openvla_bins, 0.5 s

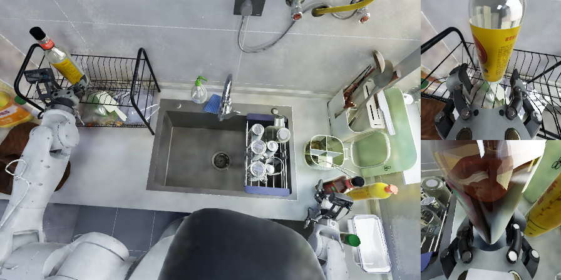R 482 178 853, 31 -85 43, 95 30 -10, 71. L -493 -214 747, -17 -83 53, 98 -17 6, 85. Camera 931, 0 -32 -95

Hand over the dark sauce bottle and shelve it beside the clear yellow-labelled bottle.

128 126 122 128 128 128 63 128 128 128 128 128 128 183
